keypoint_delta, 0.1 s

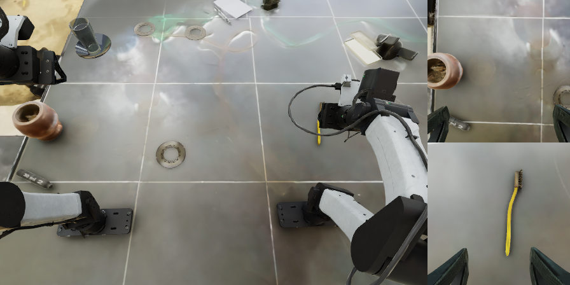R 344 570 377, 5 83 55, 99 1 -10, 57. L -390 392 365, -3 89 45, 100 2 4, 98. Camera 708, 0 89 46, 100 0 0

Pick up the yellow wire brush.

R503527493511499504501499497
